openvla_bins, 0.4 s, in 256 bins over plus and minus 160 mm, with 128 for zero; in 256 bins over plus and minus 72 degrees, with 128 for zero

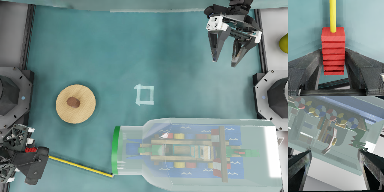R 227 -104 545, -24 95 20, 92 16 37, 60. L -366 172 624, -2 21 98, -29 93 -21, 23. Camera 667, 1 -21 -98

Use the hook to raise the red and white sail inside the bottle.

128 128 128 128 128 128 234 128 128 128 128 128 128 0
